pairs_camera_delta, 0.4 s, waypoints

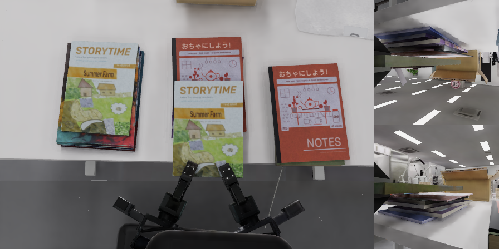R 93 113 1092, -41 -89 20, 0 22 98, 12. L 9 107 1094, 42 -88 20, 0 -22 -98, 12. Camera 1152, 0 -22 -98

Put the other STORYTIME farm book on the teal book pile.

R: position x=+1 y=+8 z=-2 rotation rx=+0.0 ry=+0.5 rz=+1.3 grip=+24 | L: position x=+0 y=+0 z=+0 rotation rx=+0.2 ry=-0.1 rz=+0.0 grip=-12
